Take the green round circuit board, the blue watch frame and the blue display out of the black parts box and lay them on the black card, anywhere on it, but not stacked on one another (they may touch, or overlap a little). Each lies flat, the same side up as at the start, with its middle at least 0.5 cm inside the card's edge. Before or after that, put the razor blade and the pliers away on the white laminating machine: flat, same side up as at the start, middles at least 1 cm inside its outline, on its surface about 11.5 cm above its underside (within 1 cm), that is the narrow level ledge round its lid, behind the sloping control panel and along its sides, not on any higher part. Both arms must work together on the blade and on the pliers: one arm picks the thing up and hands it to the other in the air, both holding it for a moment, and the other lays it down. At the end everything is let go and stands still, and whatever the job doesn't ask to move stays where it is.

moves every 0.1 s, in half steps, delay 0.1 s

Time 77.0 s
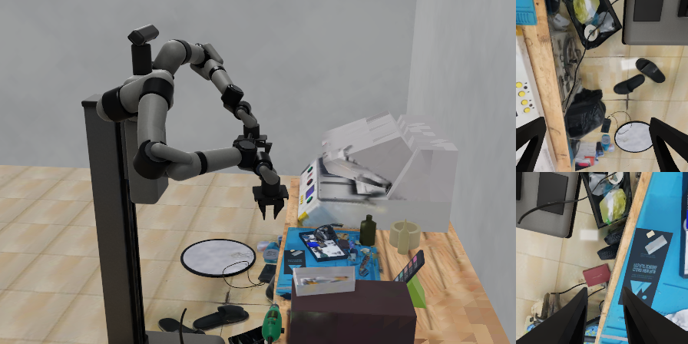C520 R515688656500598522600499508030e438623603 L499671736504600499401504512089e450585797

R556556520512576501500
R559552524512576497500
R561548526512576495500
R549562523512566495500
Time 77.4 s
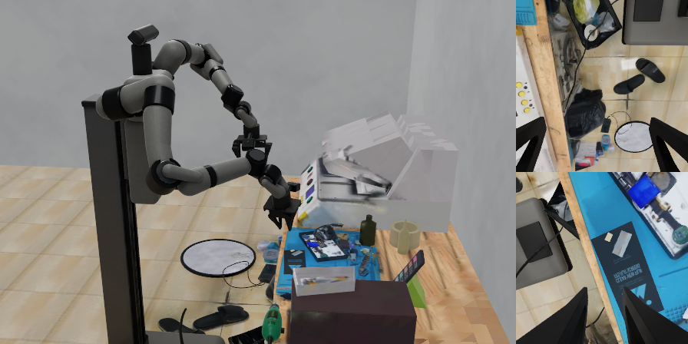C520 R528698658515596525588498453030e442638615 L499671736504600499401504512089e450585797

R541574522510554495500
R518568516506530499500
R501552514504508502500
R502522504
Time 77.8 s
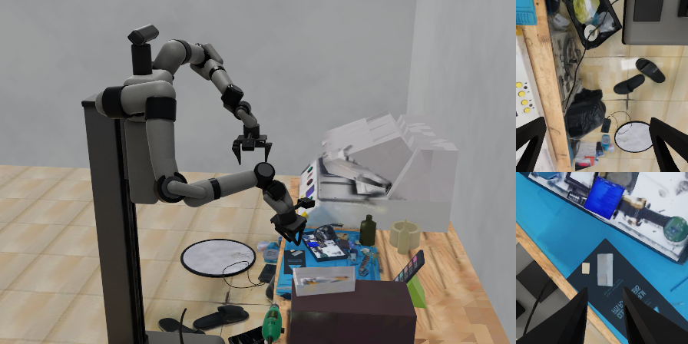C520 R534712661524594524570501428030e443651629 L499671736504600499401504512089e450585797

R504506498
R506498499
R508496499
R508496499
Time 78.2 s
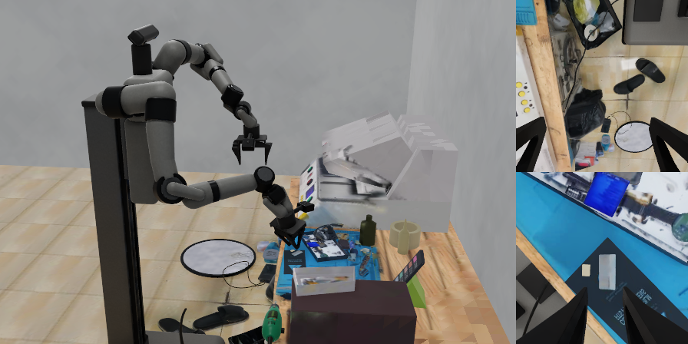C520 R534714661524594525570501428030e442652630 L499671736504600499401504512089e450585797

R504496500
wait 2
R502512500498502500500
R504522500
R502526502
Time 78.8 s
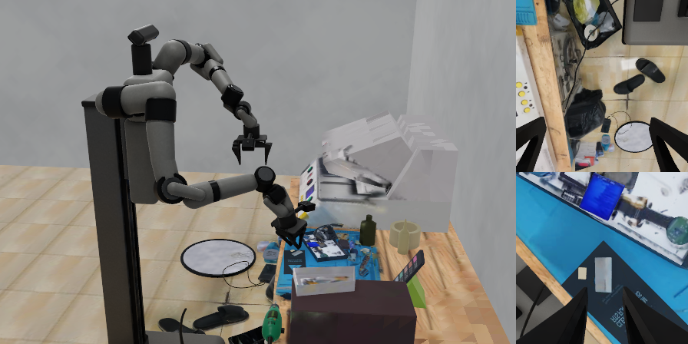C520 R535715661525594523569499428030e443653631 L499671736504600499401504512089e450585797

R498526500
R496522502
R496520502
R498514502
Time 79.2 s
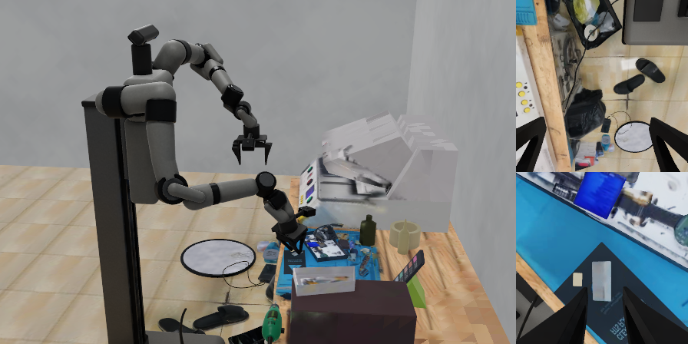C520 R535719661525594523569499428030e443654633 L499671736504600499401504512089e450585797

R498510500
R498508500500502502490
R498508500500502502490
R498506500500500500484
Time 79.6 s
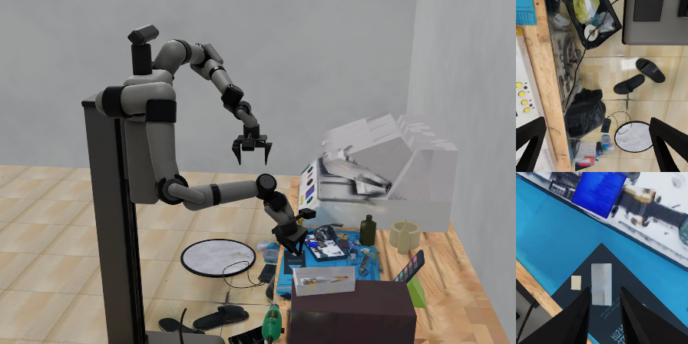C520 R535721661525594523569499427023e443654634 L499671736504600499401504512089e450585797

R498504500500500500490
R496504500500500502494
R496504500500500502494
R496504500500500502494
R496504500500500502504
R496504500
hold
R498492500 L501500494504512502460
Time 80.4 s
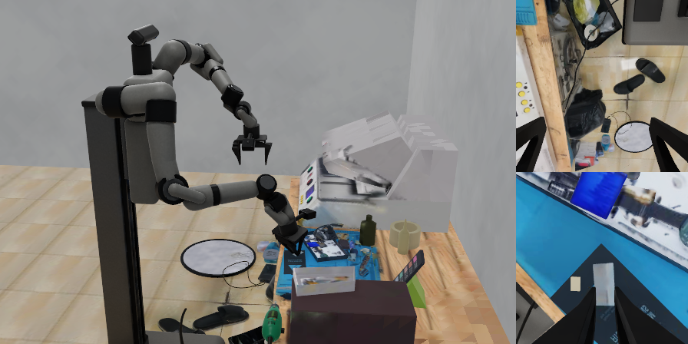C520 R535721661526594523569499427016e443654634 L499671736504600499401504512089e450585797

R500482500 L503500488510526501460
R500462500 L505498473516546500462
R498452502500496500500 L511496467522560500483
R502434502500486496500 L514492462524568496500e538470460
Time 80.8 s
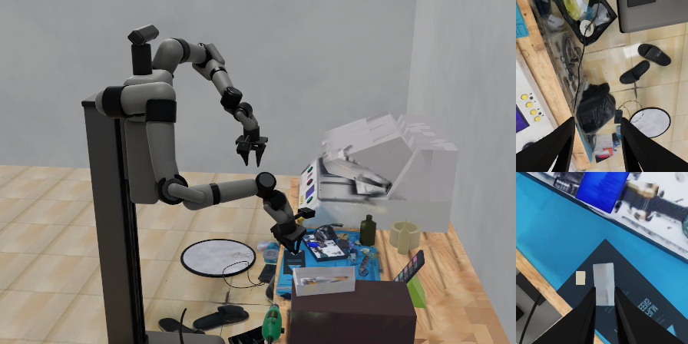C520 R534718661524594523568500427016e443653632 L499672733503600508406500535037e453584794

R500430504498478496500 L514492460525572491500e536466456
R496442502498468496500 L518488460525572485500
R496452504498460496500 L520490458522570484500
R492464505497454494500 L514496460522570484500
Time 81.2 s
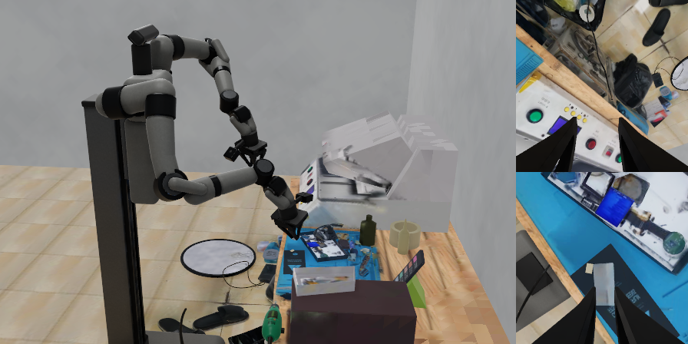C520 R534707663522594526580498440016e444647625 L501671725517596520435496576035e459579787

R493468507497454494500 L512496461522570482500
R493470507498454496500 L514494460518568476500
R493468509497454494500 L514494460513568474500
R495466507499456494500 L514494458507568475500
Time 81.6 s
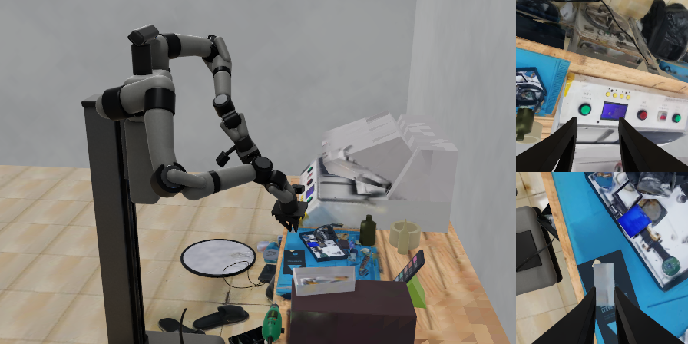C520 R533701664517594531595493469016e444640617 L503671718541589520478489597035e462576782

R491470507500456496500 L514494456505568473500e500470478
R491472509500454496500 L514494458503568472500e498474482
R491472509499454494500 L512494457501568472500
R490472505500456496500 L512494459495566472500
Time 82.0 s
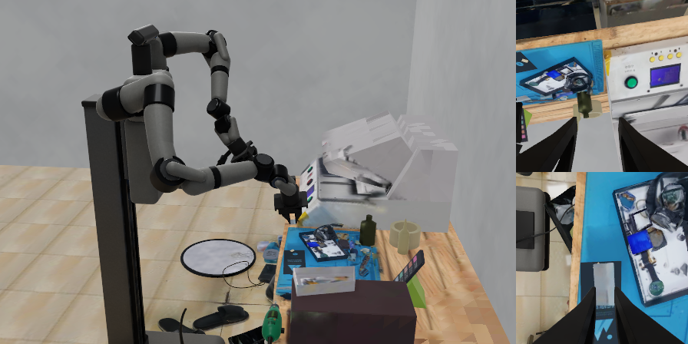C520 R532695667511593535599488501016e445635613 L505670709562578497524485596035e462571779

R490472505502456496500 L508498461491566475500
R493470509502456496500 L508498461490566477500
R491468509502456496500 L510496459486566477500e497520514
R486462522503460494500 L520508446484558484500e519544508
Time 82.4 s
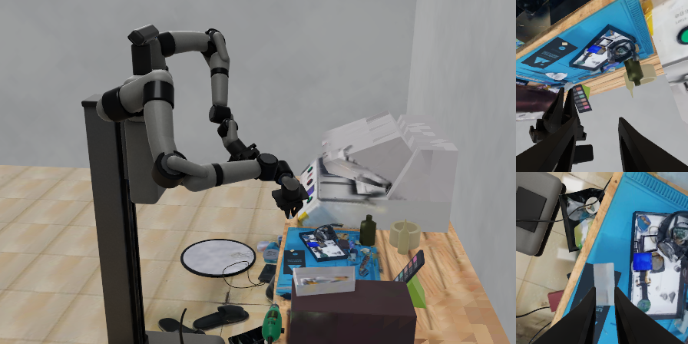C520 R530691668501593538593485533016e446631611 L507669701565565460564482575035e462571778

R481462532504464496500 L530530445485546490500
R476472537502476498500 L537546446491526495500
R476478537502488498500 L534548436496512500500
R477486533e501484494 L524538445498506502500
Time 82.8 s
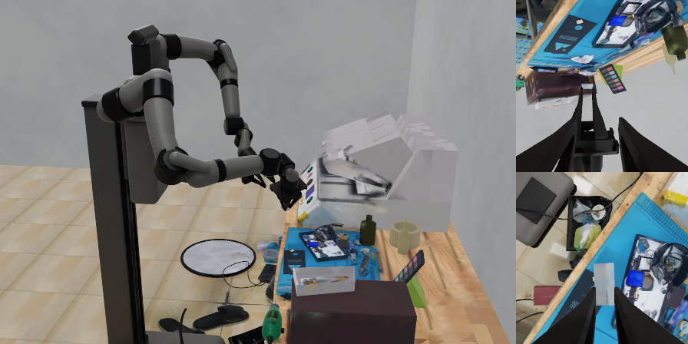C520 R526685673497592539584482550016e448628611 L515675691557556440579481558035e468580776

R488492515e503480492 L518530460
R496492502 L506520483
R500490500 L499508492
R500494502 L498502498
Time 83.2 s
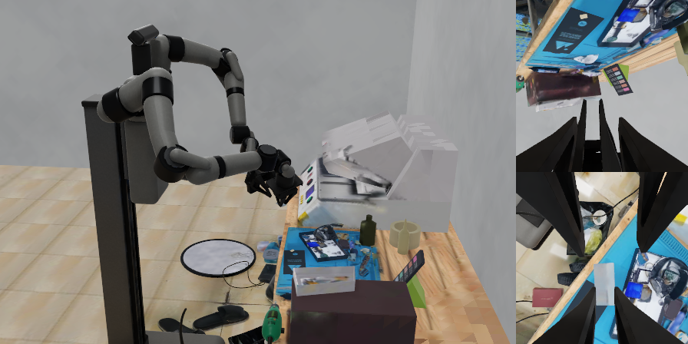C520 R524685677496592538584482552016e448627611 L518679685556556439580482556035e473586771

R500494504
R500494504 L498502498
R500494504 L498502498
R498496504
hold
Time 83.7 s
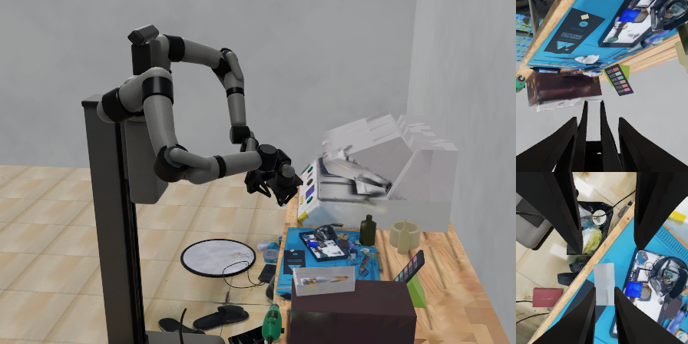C520 R524684677496592539584482552016e448626610 L518679685555556438581482556035e473586771

hold
hold
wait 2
L501508494
L503514488500498500500
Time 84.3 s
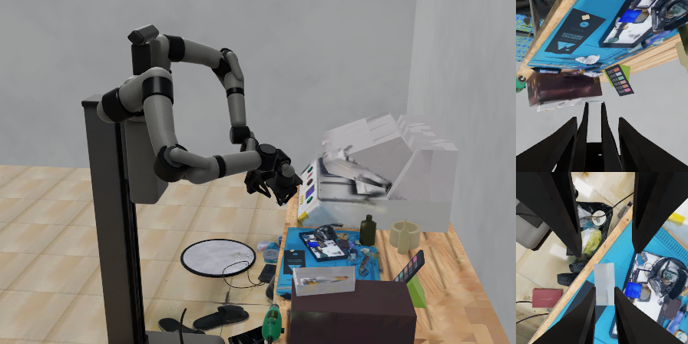C520 R524684677496592539584482552016e448626610 L518680684555556438581482556035e473587771

L506518481
L510518481
L515514486
L511510491
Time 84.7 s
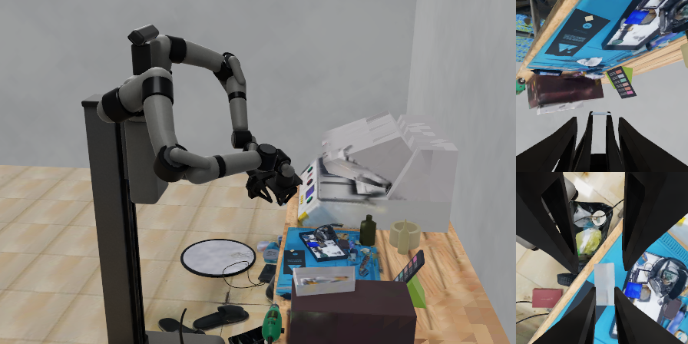C520 R524684677496592539584482552016e448626610 L519683681555556438581483556035e475590768

L508506495
L504504498
L502502500500500498474e505496489
L504500500500500498474e505494487
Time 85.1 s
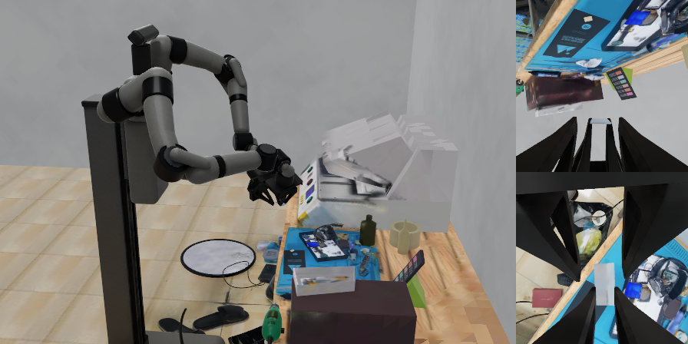C520 R524684677496592539584482552016e448626610 L521684680555556438581483556029e476592767

L502500498500500498487
L500498498500500498494
L500498498498500498494
L500498498498500500494
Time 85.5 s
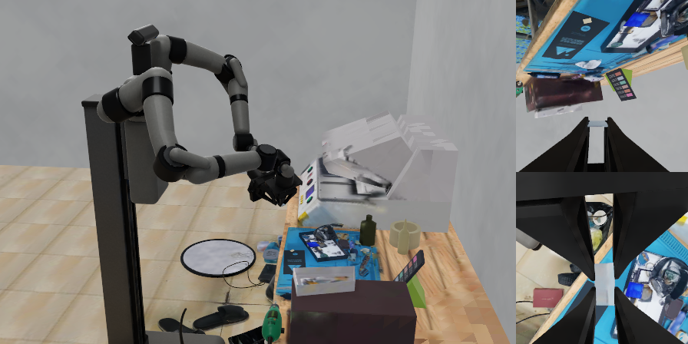C520 R523684677496592539584482552016e448626610 L521685680555556439581482556016e477591766

L500496500
hold
R500498500500500500518
R500498498500500500518
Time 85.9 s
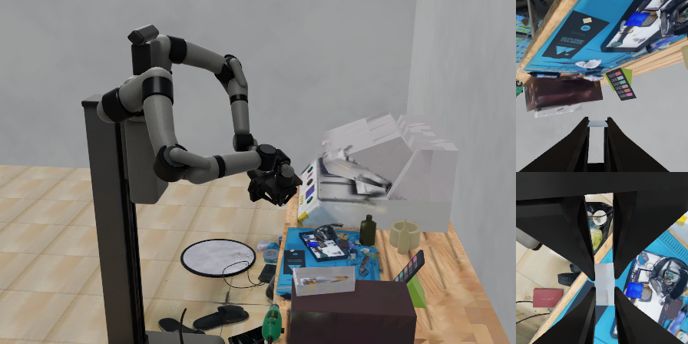C520 R523684677496592539584482552018e448626610 L521685680555556438581483557016e477591766

R501480490500500500512
R504460481
R521456454500524504500 L505498514500494500490
R533468432503546508500 L509498525500488500490
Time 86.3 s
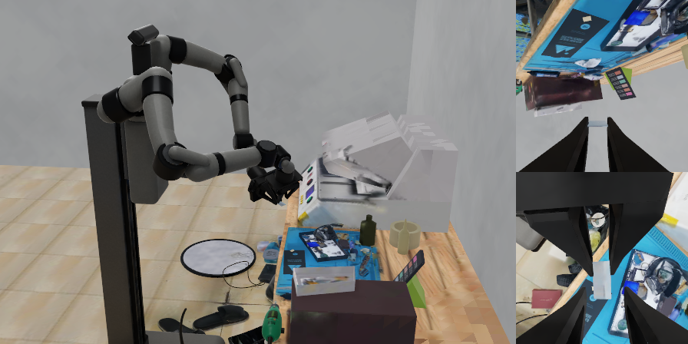C520 R524679675496591541585481549032e447624609 L521684680556556438580483557016e476591766

R538504426507560511500 L517496543498480502504
R543530429511568511500e483504490 L523496562498474504500
R537546436513572511500e483518496 L530494579496468504490
R537548430513572511500 L533492587496462504490
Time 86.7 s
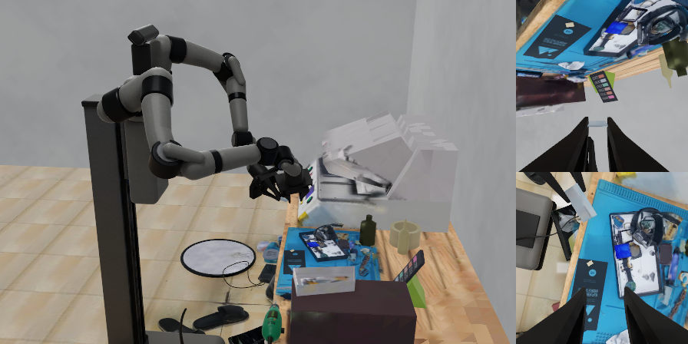C520 R534677662510589545599485508032e445623606 L524683688562556446572486568016e474590770

R541542431515572506500 L536492591496460504504
R543544433516572502500 L533492589494462505500
R540546443518570500500 L535490589494460503490
R540548443518570500500 L536488591494460503490
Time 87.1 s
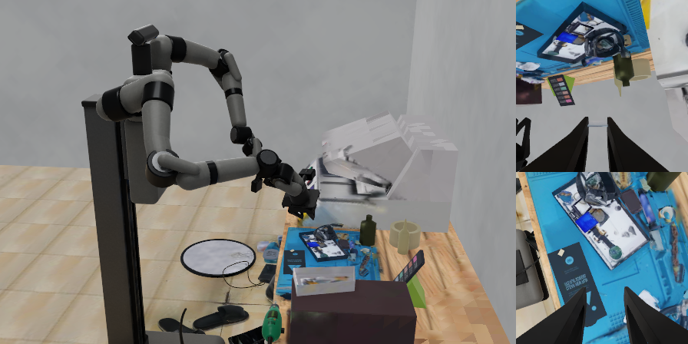C520 R544684647532584543589489455032e442630608 L531682706573557462552490585016e470588777

R540546443518570498500 L530492589492460505504
R541544445517570494500 L532492591494460503500
R539546446515570492500 L532494591494462501500
R539548448515568492500 L530494589494462501490
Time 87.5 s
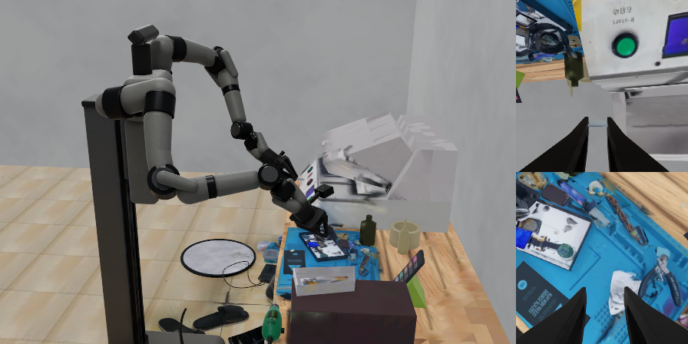C520 R554691633556578529554492416032e442643617 L538679723580557480527495596016e465587782

R541548449515568490500 L535500583494464501490
R541546449513570489500 L538506572494468501504
R537560468509552491500 L541516550498478500500
R537574484507536491500 L540526532500486502500
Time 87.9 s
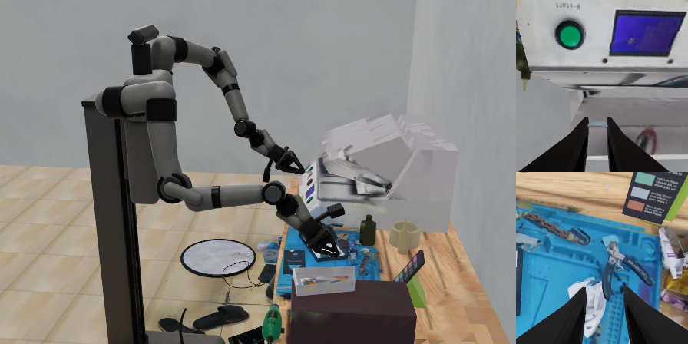C520 R562700620570571504508498400032e446652632 L546679737583556496505500600016e464588784

R523564494504518496500 L530526513500494502490
R516540500 L515520492
R516506500 L503514492500502502504
R512494497 L501508494
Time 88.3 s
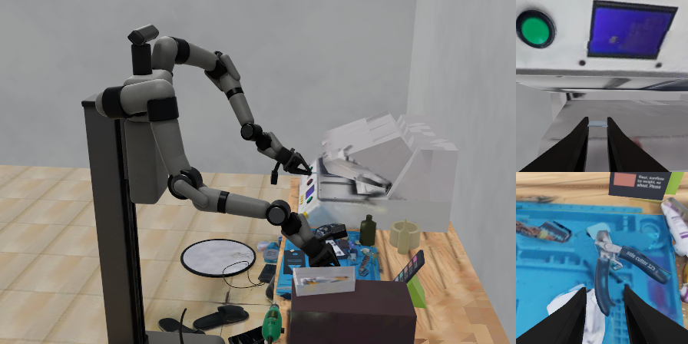C520 R565713618571570498496501400032e452652640 L552682741583556501499500600016e466591783

L500504496
L500504498500500502490
L500504500
L500504498500500502504
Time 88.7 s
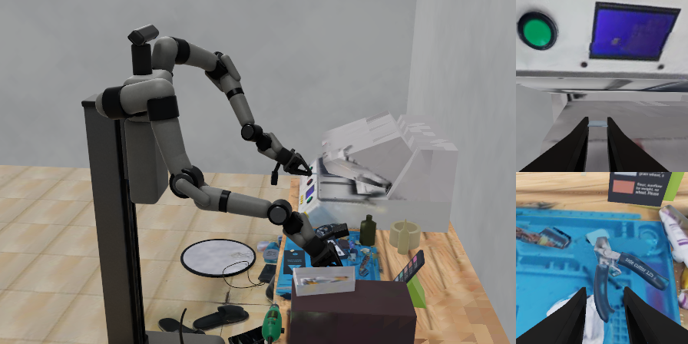C520 R566713618572570497496500400032e453651640 L552682740583556501499500600016e466591783

L498504500
hold
L500502500500500500490
hold
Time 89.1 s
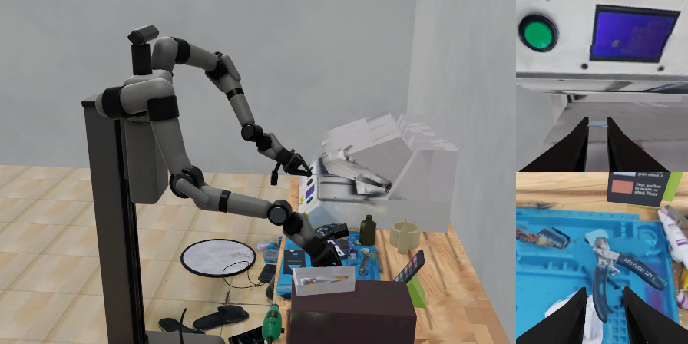C520 R566713618572570497496500400032e453651640 L552682740583556501499500600016e466592783

L500500500500500500504
hold
hold
R504512502499496494500 L514508499500502500490
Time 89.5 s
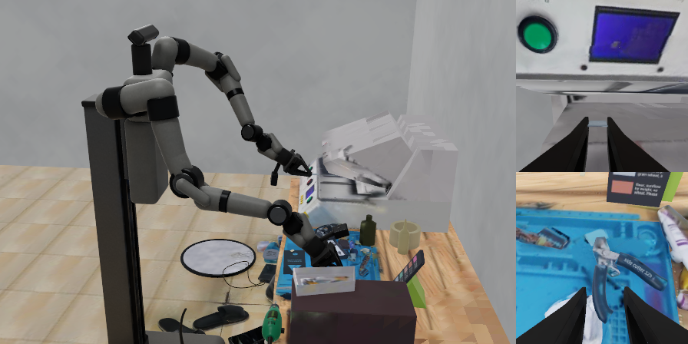C520 R566713618572570497496500400032e453651640 L552683740583556501499500600016e466592782

R510524503499492488500 L528518499
R506530503501492492500 L536526496498500500504
R504524504502494496500 L533532492
R508508501 L525532491
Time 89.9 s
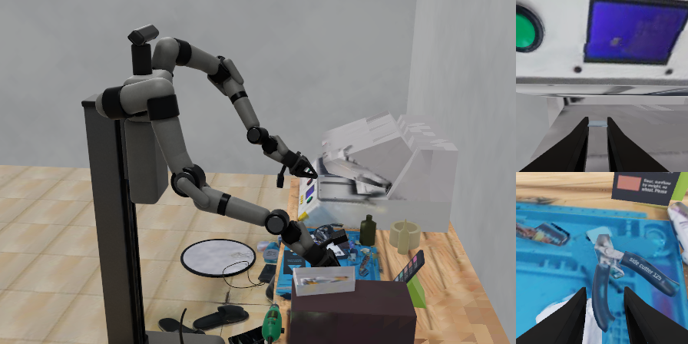C520 R567718618576565500500500400032e455650640 L558685741583556501499500600016e469595780

R508504503 L517530494500502502490
R506502495 L508524495
R503502490 L504518496500502500504
R502498484 L500510496500502500514
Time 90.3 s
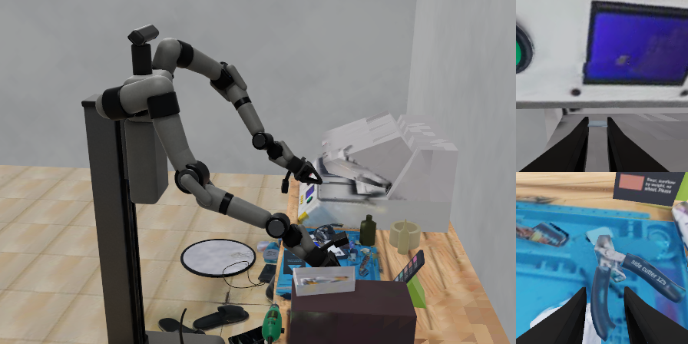C520 R568719618576565501501500400032e457647641 L562690740582557501499500600016e471600777

R500500484 L500502498500502500514
R499506488 L498496498500502498510
R499508492 L496496496
R500508500 L480486502
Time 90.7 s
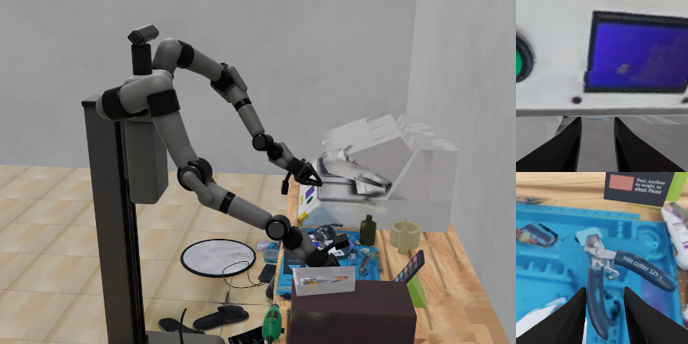C520 R568720615577564501501500400032e459645640 L562691740582557501499500600028e471600777

R502506504 L464472502
R503502508500500500489 L447458514
R499502512500500500489 L442444522
R499502510500500500472 L452452519
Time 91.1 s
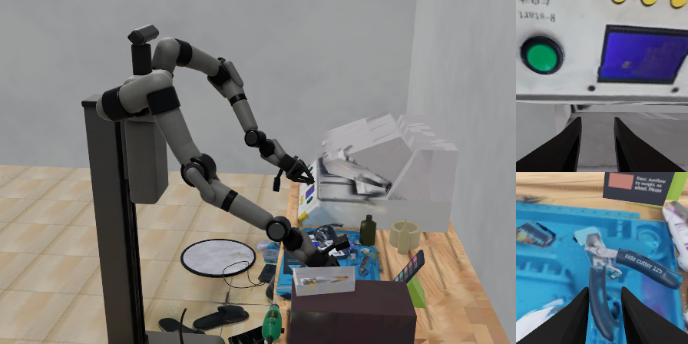C520 R570719615577564501501500400024e462642640 L552687739582558499501501600028e468596781

R492514501500502504479 L468464517
R490516497500502504488 L485478512
R488516499500502504488 L495490509
R488514499500502504488 L499496506
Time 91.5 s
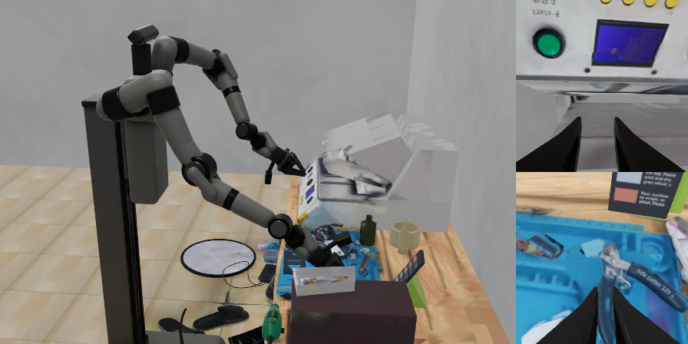C520 R571718616578562501502500400013e462642641 L546682740582557499501501600028e464590784

R488516499 L498496504
R490514501 L498496504
R490514499 L499496506
R488514499 L500498504
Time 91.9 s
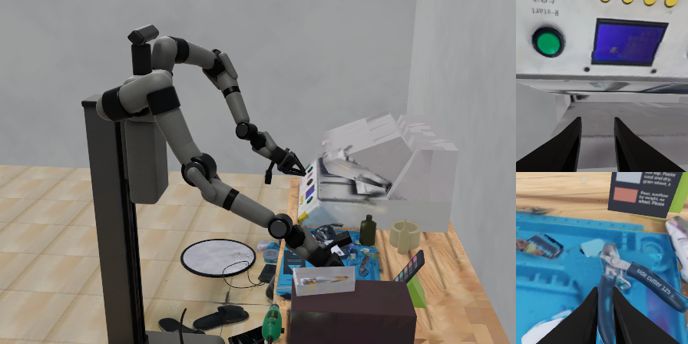C520 R571718616578563501501500400012e462642641 L546681740582557499500501600028e464589785

R490514499
R490514501
R490514501
R490514499
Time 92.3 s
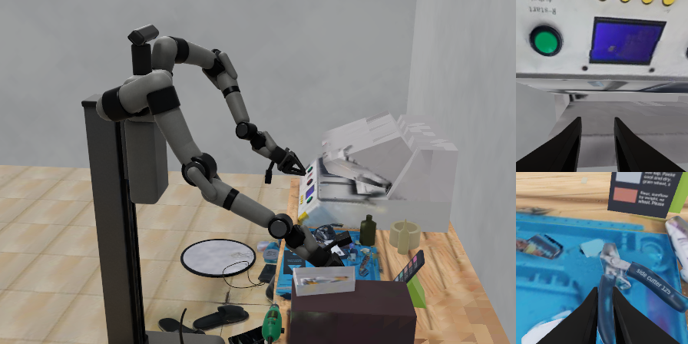C520 R571718616578563501501500400012e462642641 L546681741582557500500500600028e464589785

R490512501
R490512499
R490512501
R492512501
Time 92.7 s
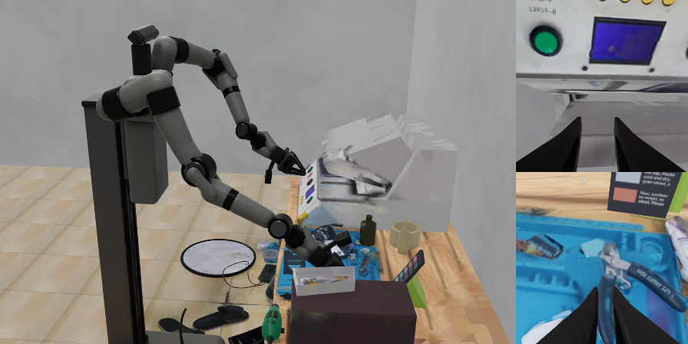C520 R571718616578562500501500400012e462642641 L546681741583557500500500600028e464589785

R492510501
R492510501
R492510501
R492510501
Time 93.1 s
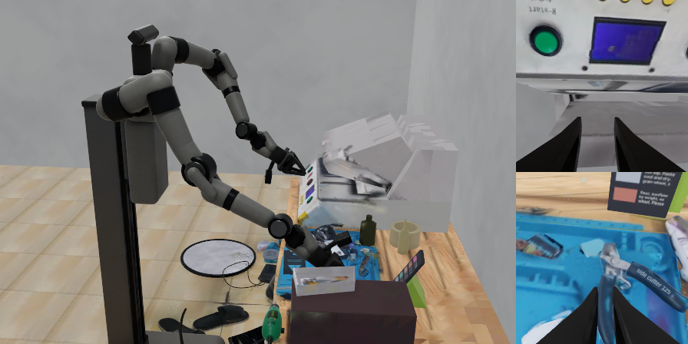C520 R571718616578563500501500400012e461643641 L546681741583557500500500600028e464589785

R492510501
R492510501
R492510501
R492510501
R492510501
R477510494
R463508490
R456510483
R455512477498500502492
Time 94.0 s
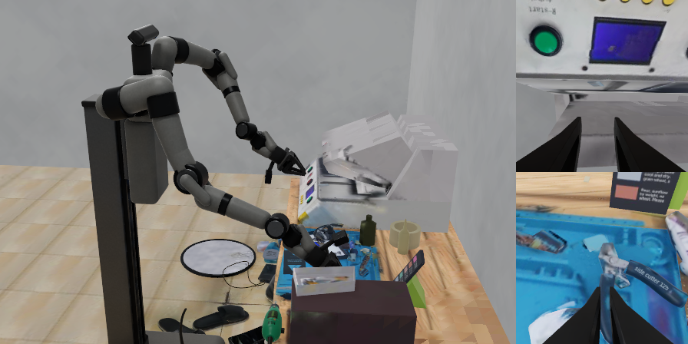C520 R568717617578562502502501400004e456648639 L546681741583557500500500600028e464589785

R466514479498502504526
R478516484498502504526
R487514493498500504520
R488514503
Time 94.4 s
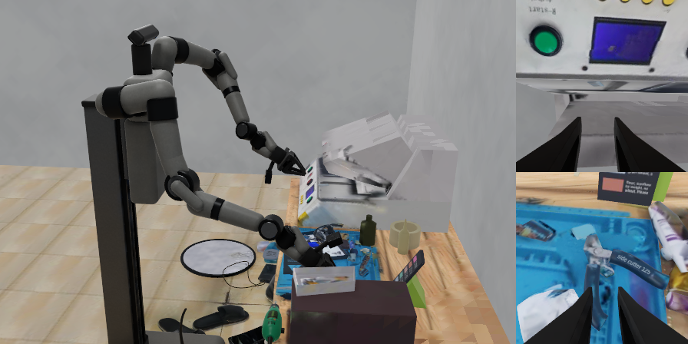C520 R565717613579562500500499400023e450652637 L546681741583556500500500600028e464589785

R490514505
R490514505
R491514507
R490516505
R490518505
R490520505
R490524505
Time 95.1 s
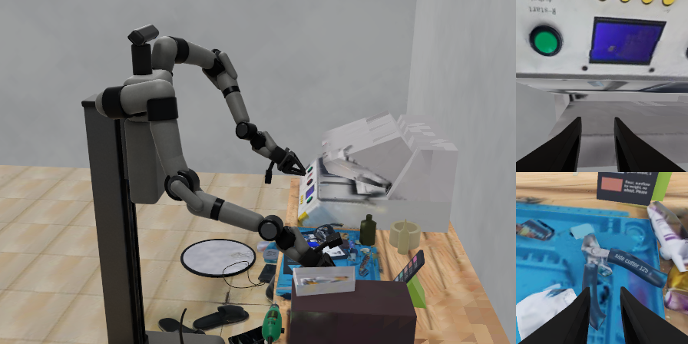C520 R565717613579562500500499400026e450652637 L546681741583556500500500600028e464589785

R488524505502498504474
R486526505503498506474
R484524504501498506487
R486518499
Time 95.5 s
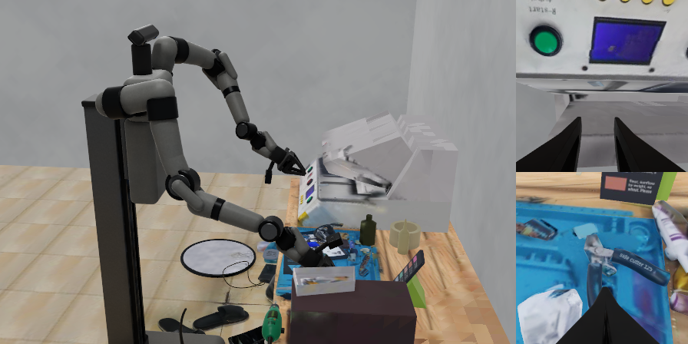C520 R565718614579562501501500400000e451651637 L546681741583556500500500600028e464589785

R486518501
R486516501
R486516501
R486518501
R486518501
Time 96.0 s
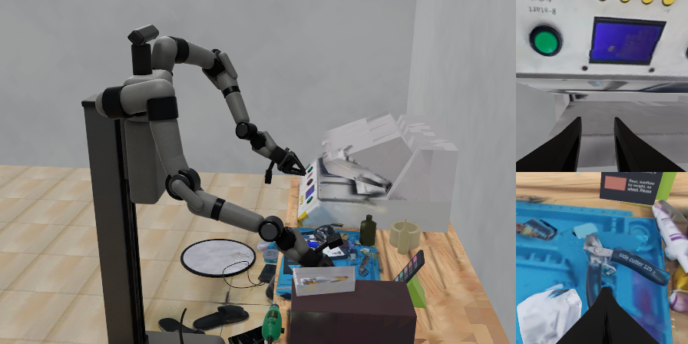C520 R565718614579562501501500400000e451651637 L546681741583556500500500600028e464589785

R486518501
R486518499
R486518501
R486518499
R486518499
R486518499
R486516499
R486514501
R486512501
R488510501
R490506501
R490502499
